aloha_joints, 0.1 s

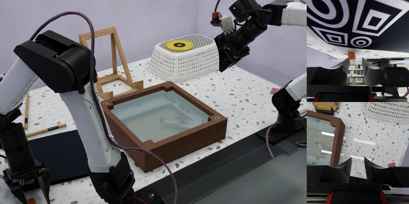R joints 17 51 49 -46 3 4, 230 -242 166, 65 14 -75, 21 -98 -1, 43. L joints 34 105 59 -62 -12 32, 131 462 22, -39 -1 -92, 1 -100 0, 42. Camera -515 570 654, 71 -49 -51, -57 -82 0
[0.594, 1.834, 1.027, -1.089, -0.213, 0.566, 0.48, 0.301, 0.886, 0.847, -0.797, 0.044, 0.062, 0.50]

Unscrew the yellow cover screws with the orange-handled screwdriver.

[0.588, 1.811, 1.062, -1.180, -0.217, 0.558, 0.48, 0.301, 0.886, 0.847, -0.797, 0.044, 0.062, 0.51]
